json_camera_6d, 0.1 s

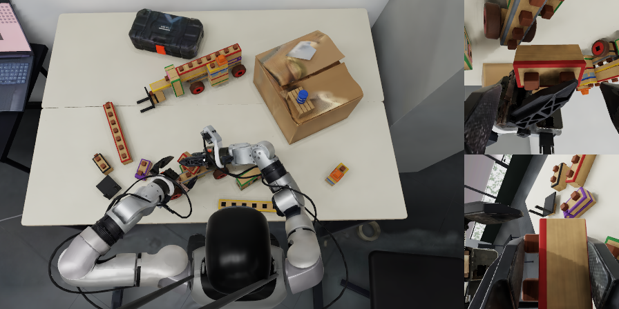R -133 16 947, -96 10 26, 23 -21 95, 43. L -137 39 915, 37 -41 84, -79 -62 4, 81. Camera 1034, -1 -32 -95
{"right": {"position": [-0.133, 0.016, 0.947], "rotation": [-0.150, -0.972, -0.182, 0.233, -0.214, 0.949], "gripper": 0.043}, "left": {"position": [-0.137, 0.039, 0.915], "rotation": [-0.499, 0.674, 0.545, -0.786, -0.617, 0.043], "gripper": 0.081}}

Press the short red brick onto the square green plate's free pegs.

{"right": {"position": [-0.132, 0.016, 0.946], "rotation": [-0.148, -0.972, -0.181, 0.229, -0.211, 0.950], "gripper": 0.000}, "left": {"position": [-0.135, 0.041, 0.915], "rotation": [-0.501, 0.673, 0.544, -0.782, -0.621, 0.047], "gripper": 0.082}}
